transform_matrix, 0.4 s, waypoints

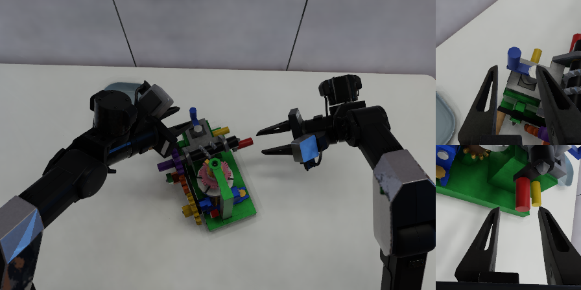R 395 -87 119, -5 91 -41, 74 31 60, 38. L 417 89 180, 60 -63 -49, -72 -69 0, 38. Camera 71 4 894, 38 1 -93, 3 -100 0
right matrix: -0.669 0.742 -0.053 0.395 0.270 0.308 0.912 -0.087 0.693 0.596 -0.406 0.119; gripper: 0.038
left matrix: 0.342 -0.723 0.600 0.417 -0.357 -0.691 -0.629 0.089 0.869 0.001 -0.495 0.180; gripper: 0.038

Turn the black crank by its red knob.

right matrix: -0.592 0.805 -0.035 0.391 0.295 0.257 0.921 -0.110 0.750 0.535 -0.389 0.142; gripper: 0.093
left matrix: 0.301 -0.763 0.572 0.385 -0.338 -0.646 -0.684 0.111 0.892 0.012 -0.453 0.197; gripper: 0.093
